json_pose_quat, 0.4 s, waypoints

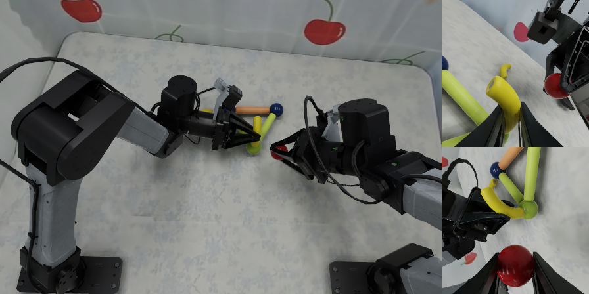R 238 -110 105, 34 70 -63, -28 -56 -78, 34. L 295 -59 70, -12 -98 -15, -79 0 61, 17. Camera -11 2 696, 40 2 -92, 2 -100 -1
{"right": {"position": [0.238, -0.110, 0.105], "rotation": [0.421, -0.878, 0.207, -0.095], "gripper": 0.034}, "left": {"position": [0.295, -0.059, 0.070], "rotation": [0.602, 0.662, -0.372, 0.247], "gripper": 0.017}}

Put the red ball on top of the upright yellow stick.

{"right": {"position": [0.237, -0.110, 0.104], "rotation": [0.422, -0.879, 0.205, -0.091], "gripper": 0.000}, "left": {"position": [0.296, -0.060, 0.072], "rotation": [0.605, 0.651, -0.379, 0.256], "gripper": 0.000}}
